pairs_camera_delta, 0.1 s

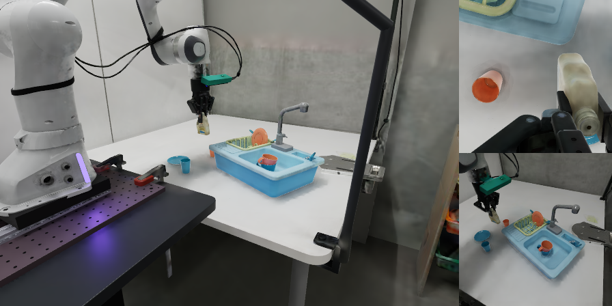R -110 -137 1123, 3 94 35, -63 29 -72, 22. Camera 454, 0 -94 -34

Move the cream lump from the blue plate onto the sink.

position x=+30 y=-1 z=-29 rotation rx=-0.5 ry=+4.0 rz=+3.0 grip=-21
